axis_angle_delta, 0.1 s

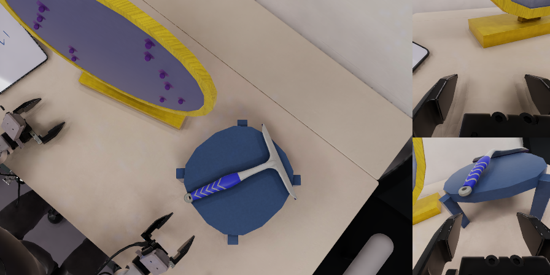R 293 -267 102, 98 -11 -15, -14 -96 -24, 69. L 307 195 27, 96 -12 -25, -14 -99 -5, 86. Camera 326 -310 1189, 16 12 -98, 62 -78 1

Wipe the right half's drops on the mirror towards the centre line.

right position: 2.3 1.2 3.3; rotation: 0.16 0.24 -0.96 8.2; gripper: 5.7
